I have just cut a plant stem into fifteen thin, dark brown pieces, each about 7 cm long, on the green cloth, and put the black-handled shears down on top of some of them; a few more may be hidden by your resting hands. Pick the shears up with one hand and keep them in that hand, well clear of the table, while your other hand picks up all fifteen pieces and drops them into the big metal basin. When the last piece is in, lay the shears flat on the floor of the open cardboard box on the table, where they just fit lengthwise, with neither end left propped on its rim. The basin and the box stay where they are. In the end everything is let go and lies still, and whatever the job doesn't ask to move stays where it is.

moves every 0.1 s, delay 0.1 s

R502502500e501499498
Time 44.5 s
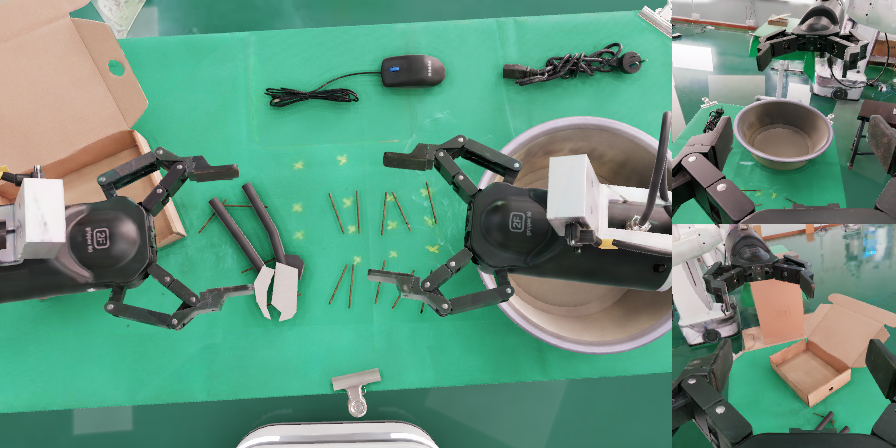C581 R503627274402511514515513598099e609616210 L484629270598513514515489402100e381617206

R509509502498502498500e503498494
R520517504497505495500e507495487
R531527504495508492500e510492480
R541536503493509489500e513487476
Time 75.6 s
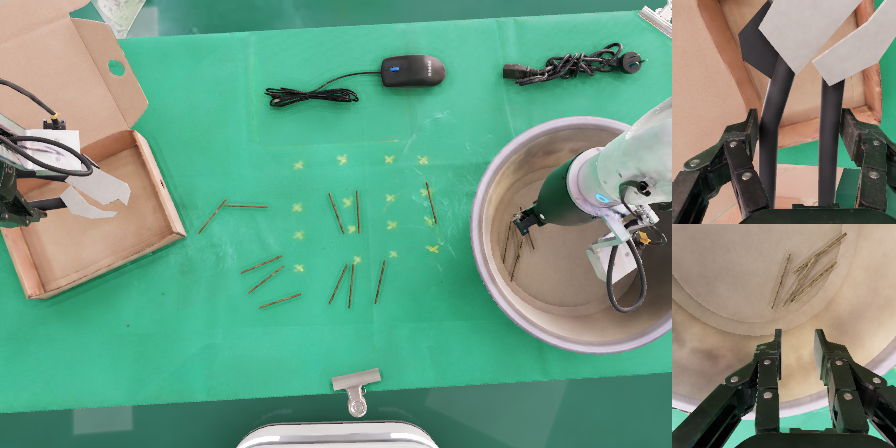C581 R562707290502600504419504441026e589580251 L400696293495600501514502401064e394583245

R442488527500493500500
R446502521499493500500
R457512516499494499500
R469533507498495500500
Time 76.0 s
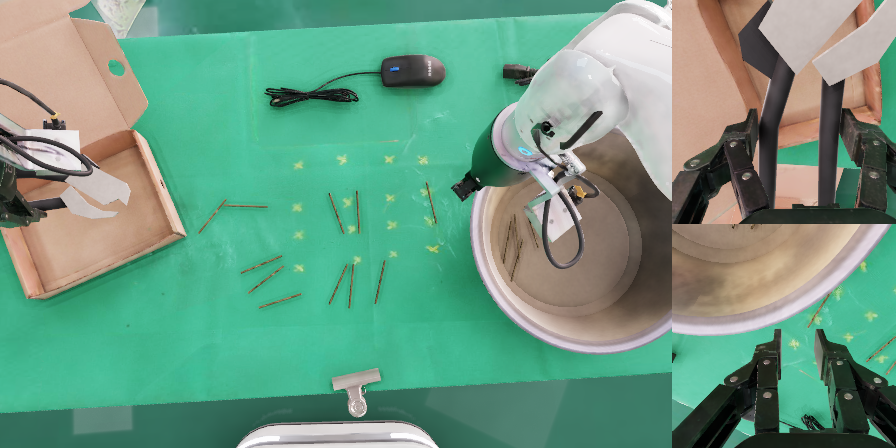C581 R543707300503600503424504435026e573583259 L400696293495600501514502401064e394583245

R476547502498495501500
R485555497497497501500
R488555496498497501500
R490543494
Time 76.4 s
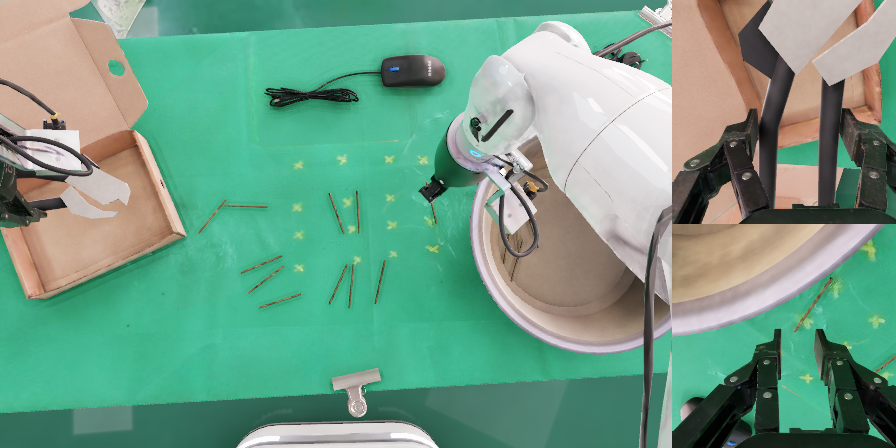C581 R538727301502600501428502431026e560595261 L400696293495600501514502401064e394583245

R492531494498499502500
R495519498
R495513496
R493506498
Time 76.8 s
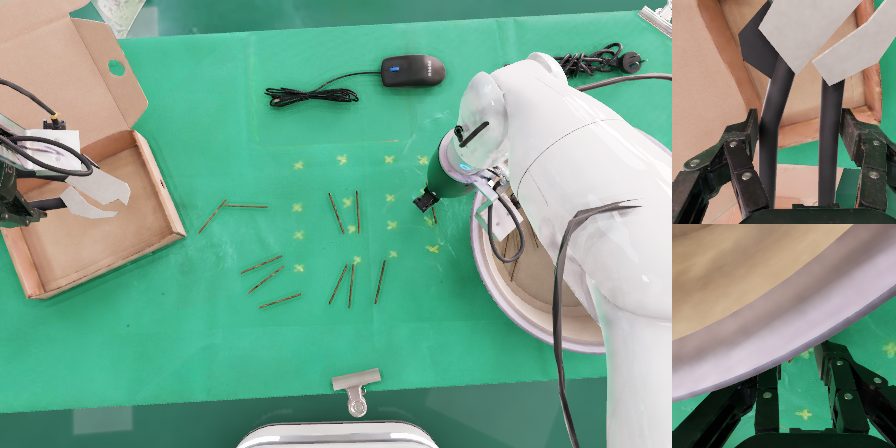C581 R537736299500600499428500431026e554604259 L400696293495600501514502401064e394583245

R496502500
R496500500
R496500499
R497500499
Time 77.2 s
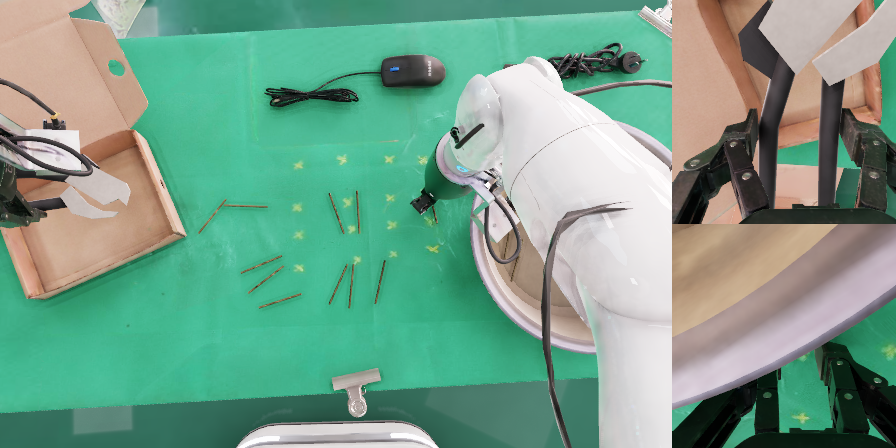C581 R537737299500600500428500430026e553605259 L400696293495600501514502401064e394583245

R497500499
R498500500
R498500500
R498500499
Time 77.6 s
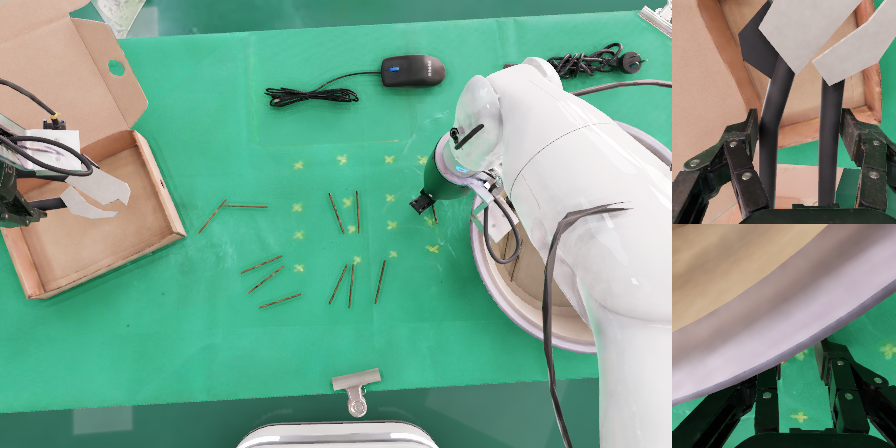C581 R537737299500600500428500431027e553605259 L400696293495600501514502401064e394583245

R498500499
hold
hold
hold
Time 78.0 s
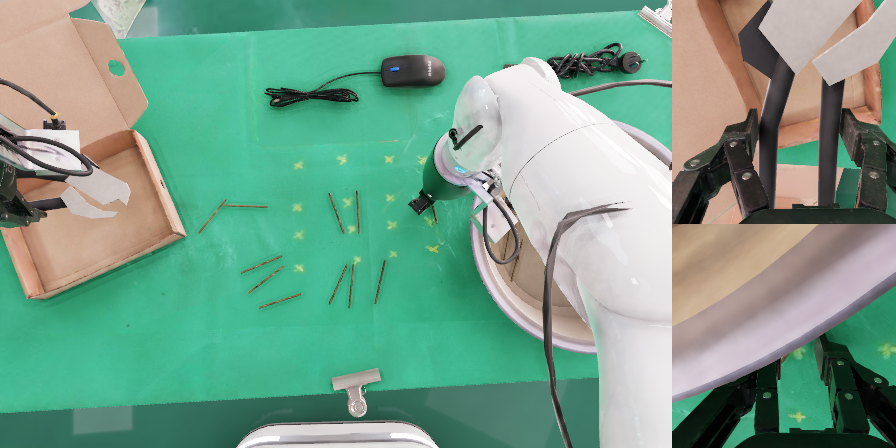C581 R536737299500600499428500430027e553604259 L400696293495600501514502401064e394583245

R498491500500501500495
R496482499500502500495
R495462502501506499500
R494446502501511499500
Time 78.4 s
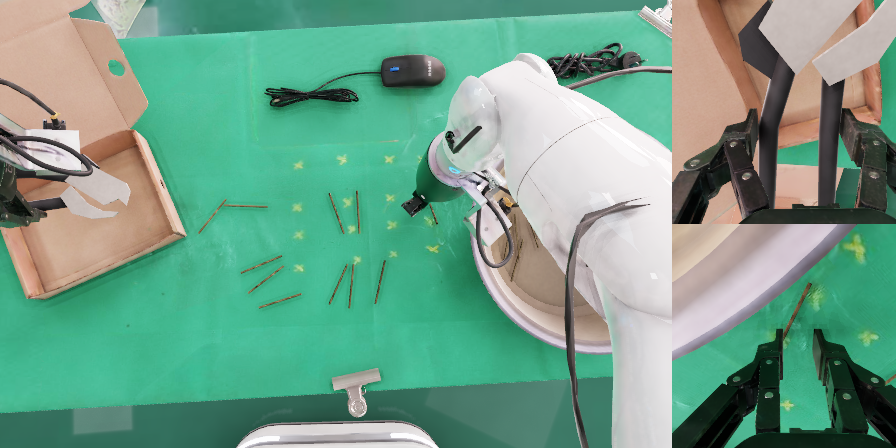C581 R532730297499600498424498435023e556599260 L400696293495600501514502401064e394583245

R485448503502516499500
R479458502501521499500
R468475498501524499500
R461486497501527500500
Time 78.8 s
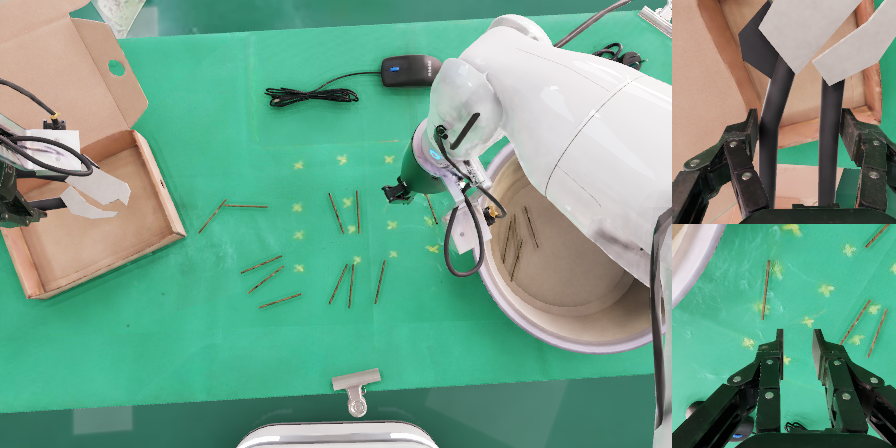C581 R523713296500600500407499464023e556589263 L400696293495600501514502401064e394583245

R464506495500521500500
R472521497500517499500
R478541495500513499500
R482552495500510500500
